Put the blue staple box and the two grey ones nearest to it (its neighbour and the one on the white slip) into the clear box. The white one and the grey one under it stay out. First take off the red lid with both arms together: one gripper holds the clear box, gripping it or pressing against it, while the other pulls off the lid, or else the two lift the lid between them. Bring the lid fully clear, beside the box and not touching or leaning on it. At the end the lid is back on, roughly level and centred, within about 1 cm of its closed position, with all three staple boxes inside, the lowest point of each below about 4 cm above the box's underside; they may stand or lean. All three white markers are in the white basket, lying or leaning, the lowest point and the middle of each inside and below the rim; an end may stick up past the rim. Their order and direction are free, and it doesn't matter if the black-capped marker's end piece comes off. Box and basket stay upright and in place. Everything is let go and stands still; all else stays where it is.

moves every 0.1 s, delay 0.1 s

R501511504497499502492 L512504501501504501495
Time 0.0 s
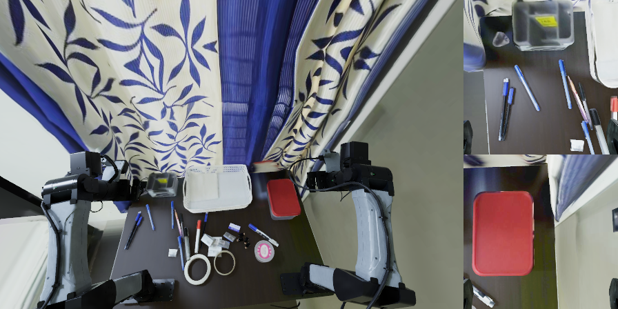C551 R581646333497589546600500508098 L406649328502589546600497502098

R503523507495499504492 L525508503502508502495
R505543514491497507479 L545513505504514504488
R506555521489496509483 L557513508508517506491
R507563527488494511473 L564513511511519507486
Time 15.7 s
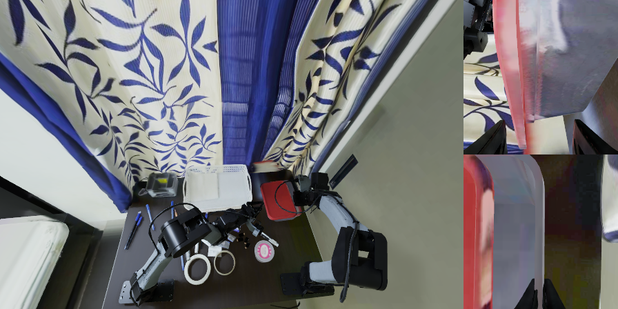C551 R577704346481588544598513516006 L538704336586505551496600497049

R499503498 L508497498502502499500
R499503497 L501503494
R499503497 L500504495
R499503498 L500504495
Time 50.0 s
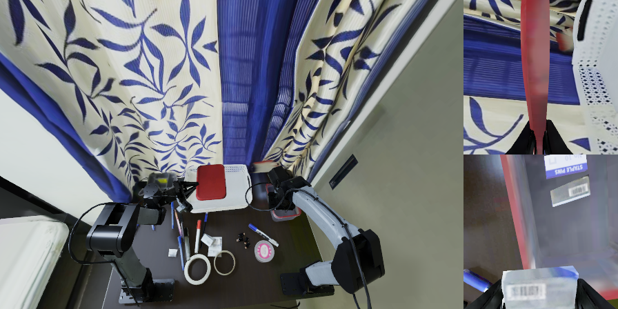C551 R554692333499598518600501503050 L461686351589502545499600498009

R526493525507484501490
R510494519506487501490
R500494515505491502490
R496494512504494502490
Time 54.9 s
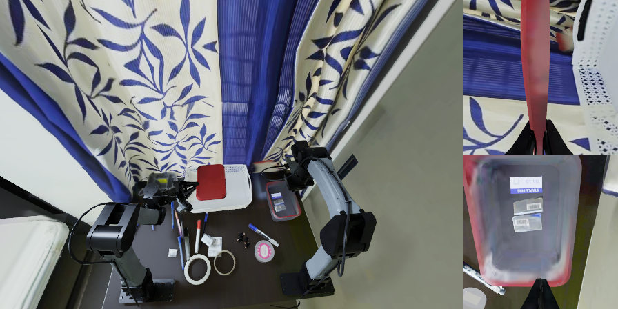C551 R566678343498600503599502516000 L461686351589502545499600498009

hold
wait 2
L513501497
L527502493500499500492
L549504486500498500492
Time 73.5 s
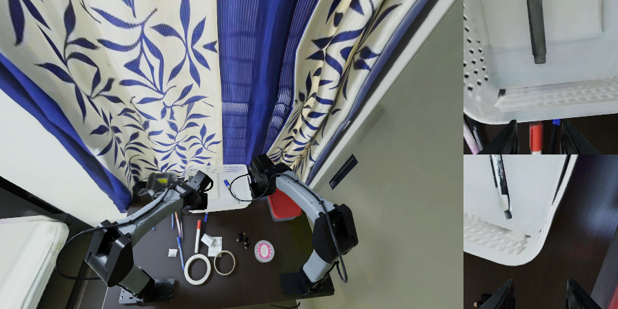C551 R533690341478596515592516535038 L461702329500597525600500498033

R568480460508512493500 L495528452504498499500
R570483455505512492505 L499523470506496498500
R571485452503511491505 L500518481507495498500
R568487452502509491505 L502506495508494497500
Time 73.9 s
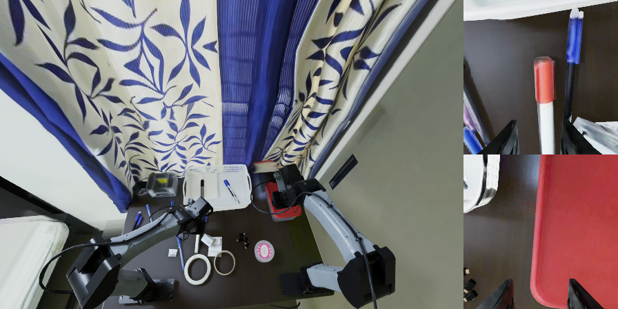C551 R555684328484595526597511520042 L460713313499597523600502495033

R565489450501508491500 L501497502507495497500
R552493457499504491500 L500492506507495497500
R540495464498502492500 L499492504506496498500
R522499478497498494500 L497493503505497499500
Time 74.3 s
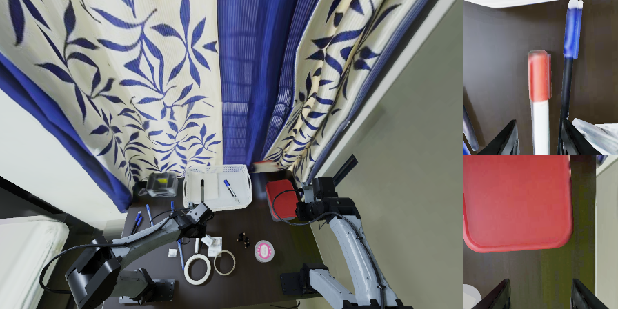C551 R574680316493595532600505507044 L461714314501597526600500498033

R510501487497496496500 L496494501504497500500
R503501493497496497500 L497495501503498501500
R502501495498497498500 L498497500
R502500496499498498500 L498499499
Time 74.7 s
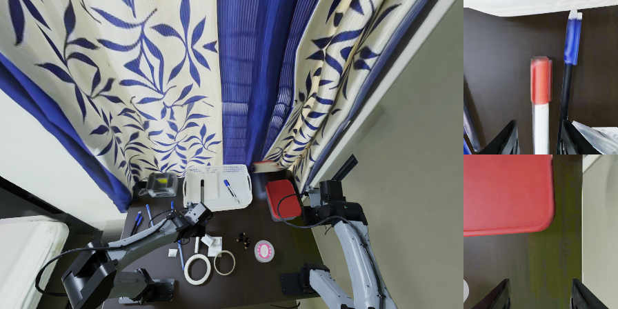C551 R576680314494595530600503509044 L461712314501595530600499500033

R502500497499498498500 L498500499
R502500497 L499500498
R502500498 L499500498
hold
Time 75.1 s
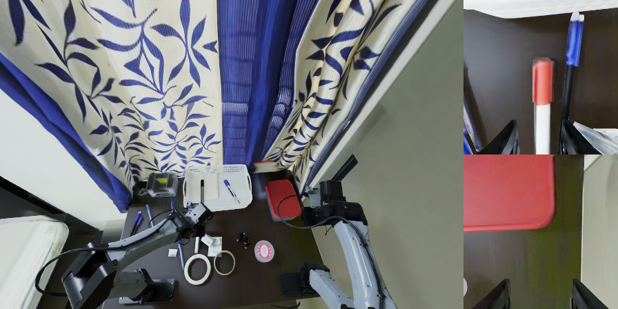C551 R576680313494596529599503511044 L460712314500595530600500500033

hold
hold
hold
hold
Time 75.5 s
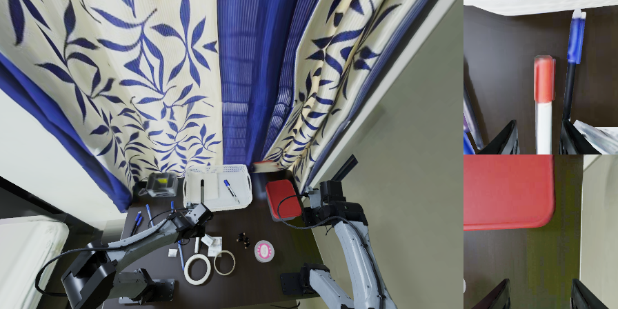C551 R576680313495596529599502511044 L460712314499596530600501500033

hold
L501508498
L501516497500502499500
L501523496
L503525499
L506523502
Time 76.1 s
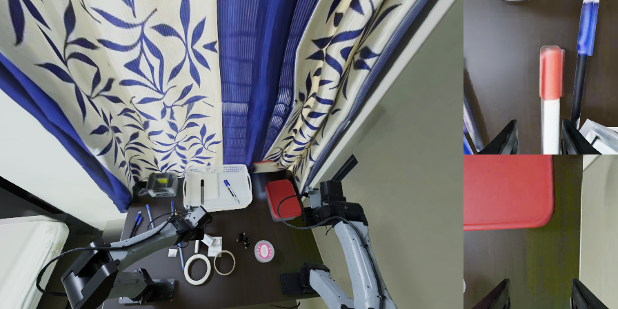C551 R576680313495596529599502511044 L459717312499596529600501500033

L507523504
L507516504
L505511502
L504507502
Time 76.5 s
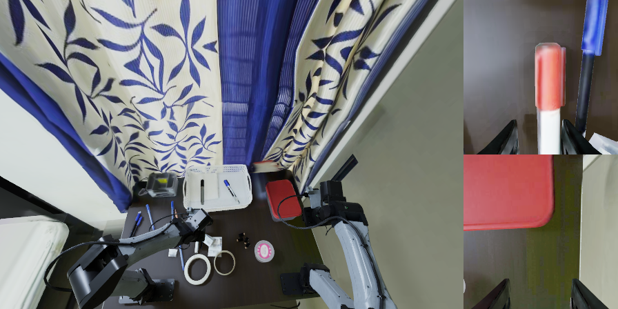C551 R576680313495596529599502511044 L459722312500595530600500499033

L504505501
L503505500499501500467
L502505500499501500467
L501505500499501500483
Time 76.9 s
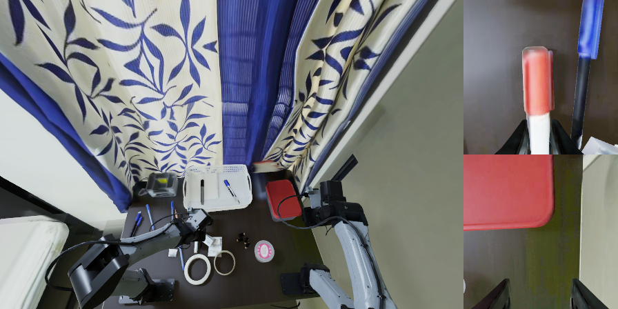C551 R576680313495596529599502511044 L460722313501595530600500499017

L501505500499501500483
L501505499499500500483
L501505499
L501504499
L501504499
L501504499
L501504499
L501504499
L501504499
L501504499
L501492499
L501480499
L497459494
L496440490
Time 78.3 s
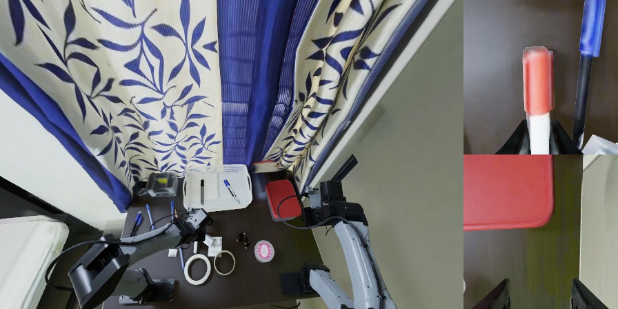C551 R576680313495596529599502511044 L460719312499596529600501499017

L490425485
L483423478
L486442502496498503490
L493461529495496504490
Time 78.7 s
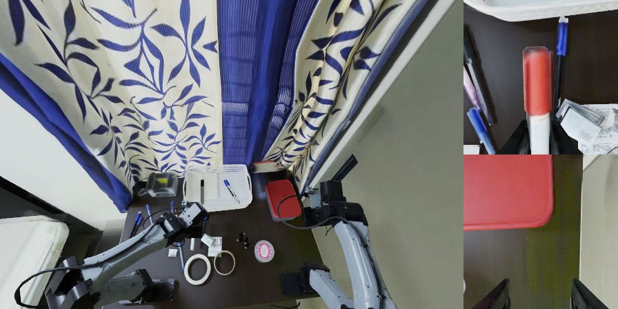C551 R576680313495596529599502511044 L460695311505594534600496498017

L502481554495496505490
L509492565496498503490
L516494568498500501490
L520493571499500499490
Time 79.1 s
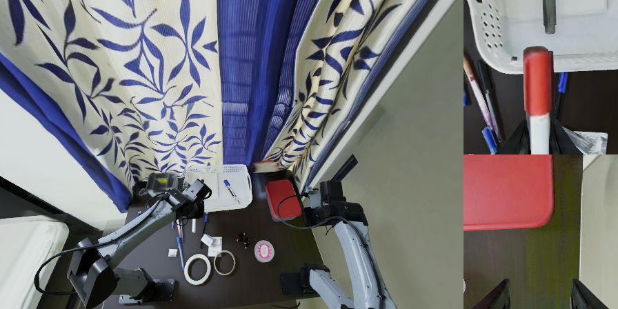C551 R576680313495596529599502511044 L461692332497596529600501506017

L523497571
L523503570500500499490
L523512567499500499490
L524517565499499499490
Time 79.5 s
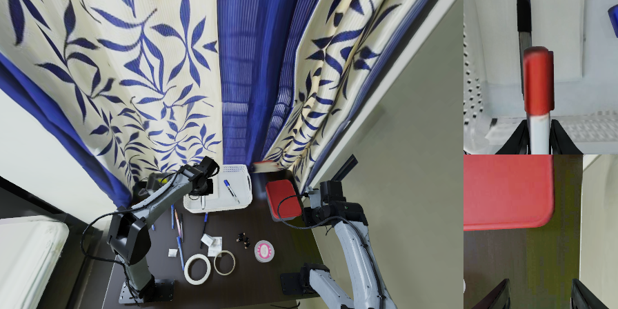C551 R576680313495596529599502511044 L469695357498595530600500508017

L518529549
L512540534
L504544515
L503543511
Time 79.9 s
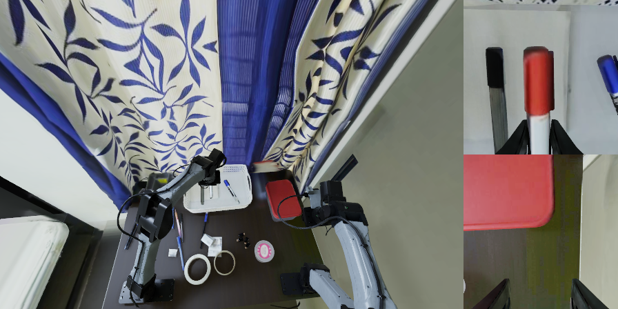C551 R576680313495596529599502511044 L473707369496596528600501509017

L502536507
L502531508
L502518509502500498490
L502509508
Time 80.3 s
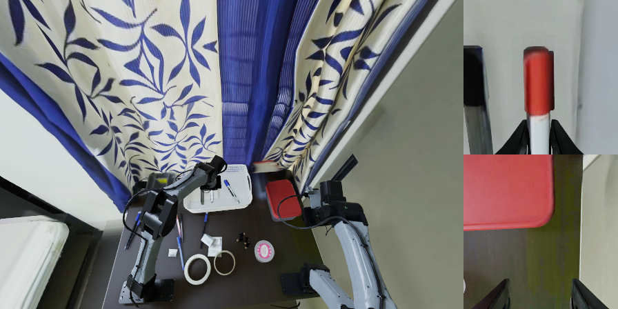C551 R576680313495596529599502511044 L473718369496596528600501508017

L501503507501500498520
L500502505501500499520
L499502503500500499517
L498502503
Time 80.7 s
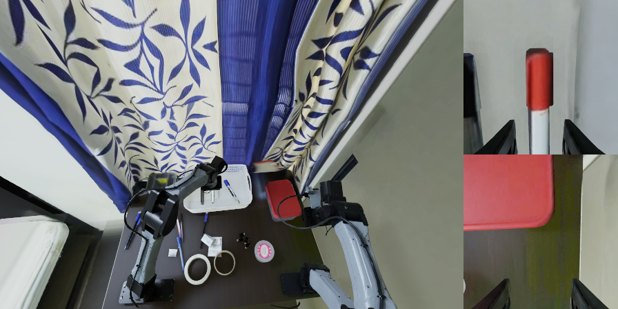C551 R576680313495596529599502511044 L474718370497596529600500508036

L498502502
L498502501
L500490500
L501476500
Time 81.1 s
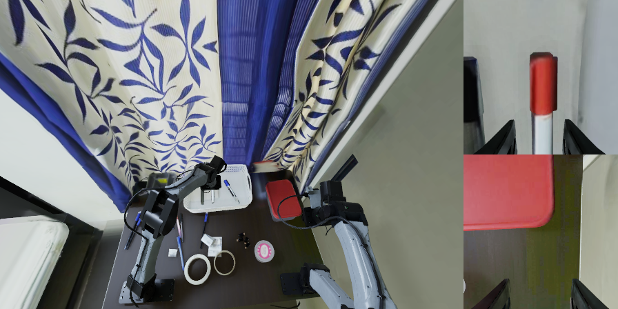C551 R576680313495596529599502511044 L473719371497596529600500509036

L496455495
L491438491501502499500
L472437474500506500500
L457436461502509499500
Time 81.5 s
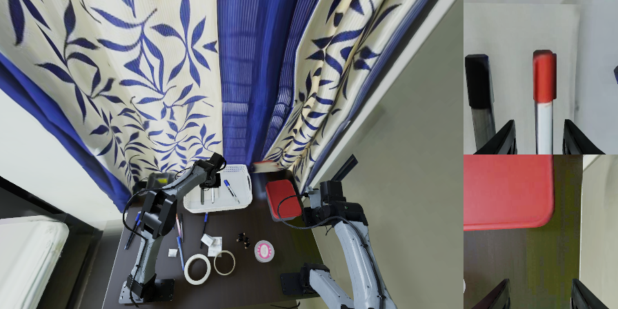C551 R576680313495596529599502511044 L471710369497596527600501507036

L446442451502511499505
L445452449502513499505
L449461452502514499500
L451466451501516499500
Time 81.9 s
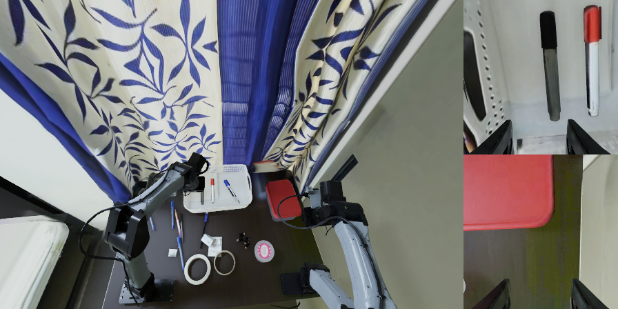C551 R576680313495596529599502511044 L451694351501596527600500497040

L454468453502516499500
L456468454502515499500
L466474461501514499500
L475480467500512499500
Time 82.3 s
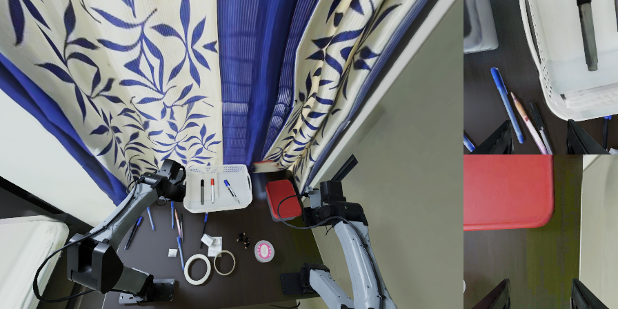C551 R576680313495596529599502511044 L437686339504595529599500488040

L488489478499510500500
L496495484499507500500
L501496490500505499500
L501495492
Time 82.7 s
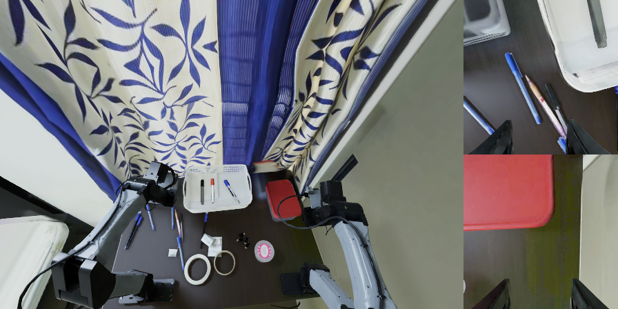C551 R576680313495596529599502511044 L434685335506596528598500481040

L501494493
L501493494
L500494495
L500496497
